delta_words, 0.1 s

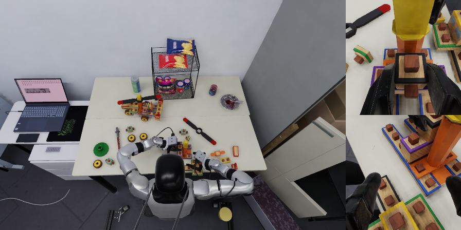R 133 1081 363, -72 57 40, 48 0 88, 70. L 60 1079 438, 87 50 2, 2 1 -100, 31. Camera 1169, 1 85 53, 100 -2 0

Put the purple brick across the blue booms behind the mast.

R right 0 open 1 L left 1 down 3 near 2 tipaway 0 close 31
